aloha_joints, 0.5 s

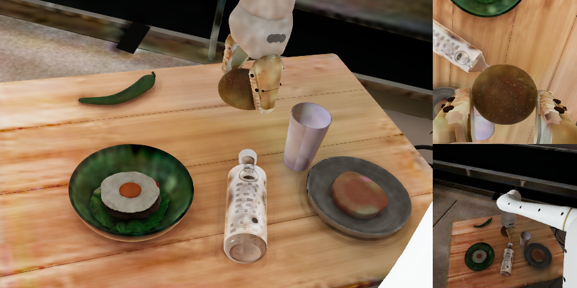R joints -8 47 54 74 -34 77 -63, 593 -49 161, -1 2 -100, 94 34 0, 93. Camera -110 220 704, 71 -24 -67, -20 -97 13
[-0.135, 0.827, 0.946, 1.288, -0.597, 1.346, -1.094, 0.56]

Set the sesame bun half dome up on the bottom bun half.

[-0.373, 0.634, 0.997, 1.391, -0.479, 1.397, -0.801, 0.54]
